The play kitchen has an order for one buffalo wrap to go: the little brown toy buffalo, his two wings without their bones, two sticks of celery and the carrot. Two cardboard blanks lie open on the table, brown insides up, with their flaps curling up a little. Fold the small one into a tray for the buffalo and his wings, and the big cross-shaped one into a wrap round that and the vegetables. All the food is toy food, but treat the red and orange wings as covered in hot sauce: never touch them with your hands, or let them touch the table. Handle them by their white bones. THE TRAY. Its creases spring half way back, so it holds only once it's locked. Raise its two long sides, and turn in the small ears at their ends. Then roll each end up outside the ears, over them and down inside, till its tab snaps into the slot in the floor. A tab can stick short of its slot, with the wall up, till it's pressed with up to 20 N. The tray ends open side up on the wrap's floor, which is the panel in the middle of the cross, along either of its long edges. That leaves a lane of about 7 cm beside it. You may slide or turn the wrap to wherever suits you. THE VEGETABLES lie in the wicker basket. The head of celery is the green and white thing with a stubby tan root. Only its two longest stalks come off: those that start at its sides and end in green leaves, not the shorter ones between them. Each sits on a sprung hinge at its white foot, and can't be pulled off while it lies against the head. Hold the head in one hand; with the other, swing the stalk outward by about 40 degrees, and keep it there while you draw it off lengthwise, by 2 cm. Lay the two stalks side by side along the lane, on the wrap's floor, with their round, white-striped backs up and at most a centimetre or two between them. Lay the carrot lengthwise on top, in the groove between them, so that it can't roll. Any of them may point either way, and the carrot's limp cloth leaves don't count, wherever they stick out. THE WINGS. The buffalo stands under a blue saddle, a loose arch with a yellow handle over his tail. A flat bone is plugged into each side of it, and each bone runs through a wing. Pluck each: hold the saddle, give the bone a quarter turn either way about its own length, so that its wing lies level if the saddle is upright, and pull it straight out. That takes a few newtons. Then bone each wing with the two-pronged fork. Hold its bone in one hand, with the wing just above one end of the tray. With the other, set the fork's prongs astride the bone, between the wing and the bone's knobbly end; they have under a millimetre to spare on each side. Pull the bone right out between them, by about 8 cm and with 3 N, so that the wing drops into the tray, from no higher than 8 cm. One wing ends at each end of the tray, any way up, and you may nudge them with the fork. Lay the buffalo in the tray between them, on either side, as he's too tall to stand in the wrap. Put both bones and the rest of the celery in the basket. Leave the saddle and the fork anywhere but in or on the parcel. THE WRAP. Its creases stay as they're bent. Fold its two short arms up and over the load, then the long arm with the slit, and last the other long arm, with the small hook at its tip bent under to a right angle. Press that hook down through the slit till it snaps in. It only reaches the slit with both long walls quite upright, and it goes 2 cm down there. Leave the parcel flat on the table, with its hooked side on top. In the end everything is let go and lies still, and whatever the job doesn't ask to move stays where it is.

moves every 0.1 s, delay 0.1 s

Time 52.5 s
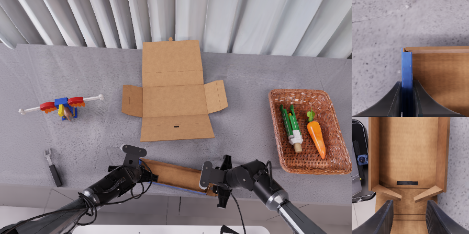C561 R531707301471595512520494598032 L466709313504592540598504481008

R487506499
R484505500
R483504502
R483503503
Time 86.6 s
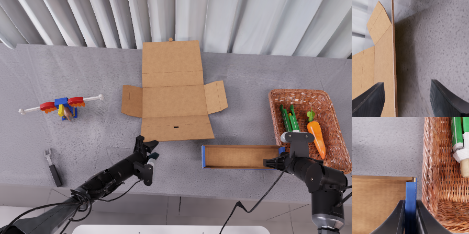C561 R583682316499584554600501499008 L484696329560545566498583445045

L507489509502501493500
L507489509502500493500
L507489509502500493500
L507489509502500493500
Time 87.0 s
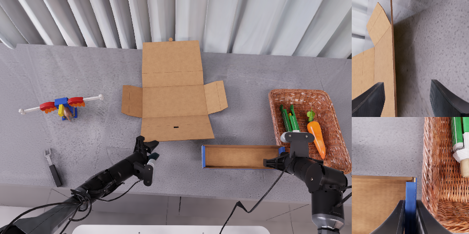C561 R583682316499584554600501499008 L484696329560545566497584445045

L506489509502500493500
L506489509502500493500
L507489509502500492500
L507489509502500492500
L507489509502500493500
L507489509502500493500
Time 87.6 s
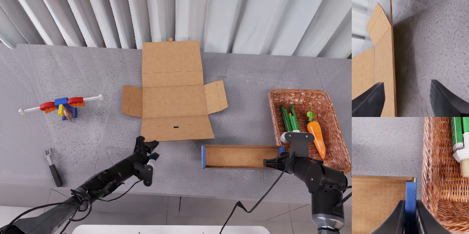C561 R583682316499584554600501499008 L485696329560545566497584445045

L507489510502500492500
L506489510502500492500
L507489509502500492500
L507489509501499493500
L507489509501499493500
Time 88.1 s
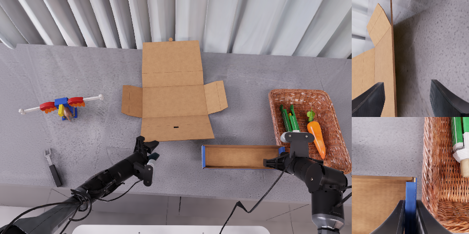C561 R583682316499584554600501499008 L485696329561545566497584446045

L506489510502499493500
L506488510502500493500
L506488510502500493500
L506488510502500492500
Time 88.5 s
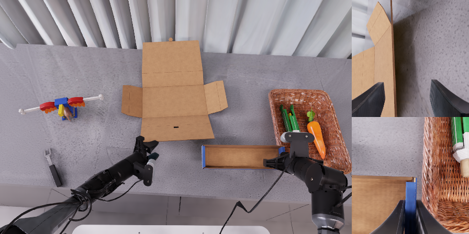C561 R583682316499584554600501499008 L484696329560545566498584445045

L507488509502500492500
L508488509502500493500
L507488509502500493500
L507488509502500493500
L506488510502500493500
L507488510502500493500
L507488509502500493500
L507488509502500493500
L507488509502500493500
L507488510502500493500
L506488510502500493500
L506488510502500493500
L507488509502500492500
L507488509502500492500
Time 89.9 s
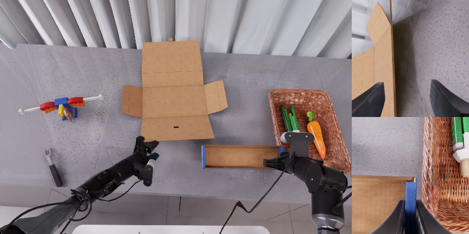C561 R583682316499584554600501499008 L484696329560545566497584445045

L507488509502500493500
L507488509502500492500
L507488509502500492500
L507488509502500493500
L507488509502500493500
L507488509502500492500
L507488510501499492500
L507488509502500493500
L507488509502500493500
L506488510501499492500
L506488510501499492500
L506488510502499492500
L506488510502500493500
L507488510502500493500
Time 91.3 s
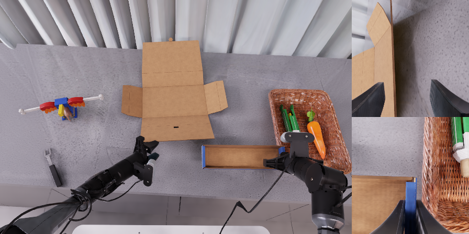C561 R583682316499584554600501499008 L484696329560545566498584445045

L507489509502500493500
L507488509502500493500
L507488509502500493500
L507488510502500493500
L506488510502499493500
L506488510502499493500
L506488510502500493500
L506489510502500493500
